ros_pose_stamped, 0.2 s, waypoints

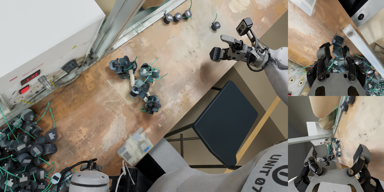R 256 -465 120, 80 46 -38, -30 -23 -93, 120. L 195 154 41, -11 -19 -98, -71 70 -6, 37. Camera 358 199 764, -10 -43 -90, -61 -68 40
right_pose: {position: {x: 0.2562, y: -0.4654, z: 0.1198}, orientation: {x: -0.729, y: 0.396, z: -0.292, w: 0.476}}
right_gripper: {position: 0.1202}
left_pose: {position: {x: 0.1949, y: 0.1536, z: 0.0407}, orientation: {x: 0.381, y: -0.918, z: 0.066, w: 0.086}}
left_gripper: {position: 0.0366}

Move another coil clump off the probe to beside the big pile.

right_pose: {position: {x: 0.2562, y: -0.4656, z: 0.1199}, orientation: {x: -0.729, y: 0.396, z: -0.292, w: 0.476}}
left_pose: {position: {x: 0.1930, y: 0.1604, z: 0.0369}, orientation: {x: 0.382, y: -0.918, z: 0.064, w: 0.087}}
left_gripper: {position: 0.0004}
